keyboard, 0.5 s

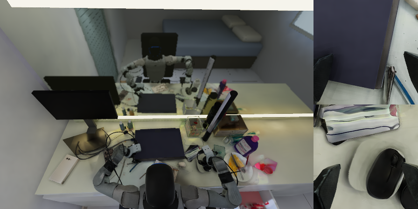R 329 923 313, -13 91 39, 94 -1 34, 74. L -109 958 349, 60 79 10, 27 -8 -96, 82. Camera 995, 1 76 65, 100 -2 0

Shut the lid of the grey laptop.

R> d17 f2 w1 k3 e4 l1 x1 L> d1 r2 i1
